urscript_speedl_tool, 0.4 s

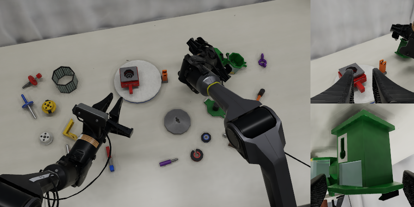R 185 919 588, 42 66 63, -68 -22 69, 87. L -107 827 391, 39 17 90, 92 1 -40, 22. Camera 986, 0 91 42, 100 0 0

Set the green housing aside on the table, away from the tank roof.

speedl(in_tool([0.000, 0.000, 0.000, 0.01, 0.01, 0.01]), a=5) # right
rq_move(140) # right
speedl(in_tool([0.000, 0.000, 0.000, 0.00, 0.00, 0.00]), a=5) # left
rq_move(196) # left
